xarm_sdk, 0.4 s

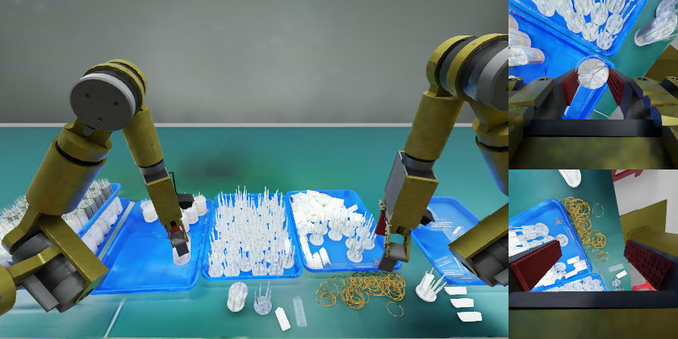R 384 -256 151, 0 0 -100, -94 33 0, 83. L 431 168 122, 6 -6 -100, -87 -49 -2, 39. Base. Camera 54 0 543, 85 0 -52, 0 -100 0
right.set_servo_cartesian([383.6, -255.6, 150.7, -179.9, -0.2, -109.3])
right.set_gripper_position(850)
left.set_servo_cartesian([430.7, 168.1, 121.9, -178.6, -4.5, -60.6])
left.set_gripper_position(400)
base.move(0.0, 0.0, 0.0)

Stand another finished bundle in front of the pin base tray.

right.set_servo_cartesian([383.7, -255.4, 150.8, -180.0, -0.1, -109.4])
left.set_servo_cartesian([390.0, 143.8, 101.1, -179.6, -2.8, -68.7])
left.set_gripper_position(360)
